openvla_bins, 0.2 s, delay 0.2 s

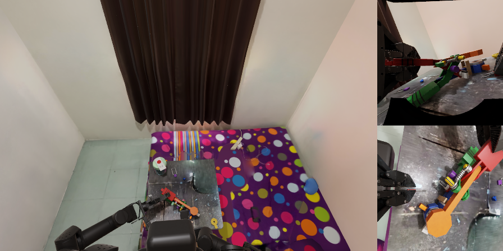R -19 617 1205, -9 19 98, 99 -9 11, 8. L -133 448 1237, 83 -28 48, -32 46 83, 16. Camera 1335, 2 -65 -76

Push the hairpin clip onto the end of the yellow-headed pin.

129 107 108 120 124 143 0 128 128 128 128 128 128 0
